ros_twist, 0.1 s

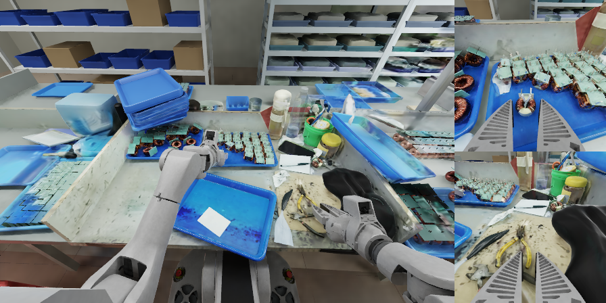R 247 -286 17, 80 7 -59, 10 -99 1, 24. L 509 70 27, 77 -15 -62, -18 -98 0, 53. Base. Camera -109 27 580, 75 1 -66, 1 -100 0

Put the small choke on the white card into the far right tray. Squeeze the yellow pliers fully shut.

right_twist: {linear: {x: -0.011, y: -0.007, z: -0.015}, angular: {x: 0.00, y: 0.04, z: -0.01}}
right_gripper: {position: 0.026}
left_twist: {linear: {x: 0.000, y: 0.000, z: 0.000}, angular: {x: 0.00, y: 0.00, z: 0.00}}
left_gripper: {position: 0.054}
cmd_vel: {linear: {x: 0.000, y: 0.000}, angular: {z: 0.00}}
